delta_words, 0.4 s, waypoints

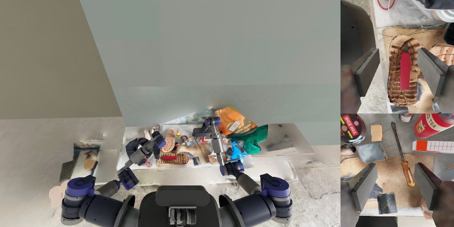R 277 1182 715, -1 99 17, 100 0 8, 44. L -87 1174 548, 1 100 1, 1 -1 100, 44. Camera 1339, 1 76 65, 100 -1 0

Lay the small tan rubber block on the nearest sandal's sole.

R left 58 down 43 away 43 tipaway 2 ccw 1 tipleft 1 close 1 L left 43 up 6 near 10 tipaway 0 close 2
